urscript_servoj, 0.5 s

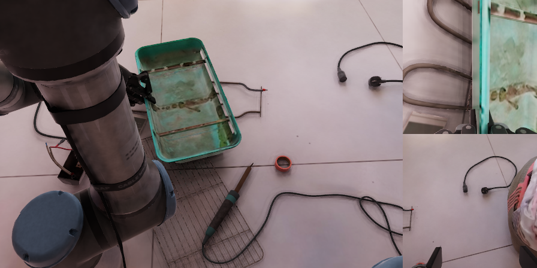R joints -71 -53 -111 -77 81 16, 375 -337 432, 50 1 -86, 1 -100 0, 88. L joints -52 -92 -140 -47 56 15, 431 257 53, 25 -53 -81, 35 -73 58, 13. Camera -126 4 715, 58 11 -81, 19 -98 0
servoj([-1.2371, -0.9188, -1.9435, -1.3464, 1.4125, 0.2720]) # right
rq_move(0) # right
servoj([-0.8992, -1.6102, -2.4354, -0.8231, 0.9691, 0.2666]) # left
rq_move(218) # left

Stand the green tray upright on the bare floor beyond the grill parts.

servoj([-0.9038, -1.6095, -2.4324, -0.8261, 0.9729, 0.2596]) # left
rq_move(255) # left
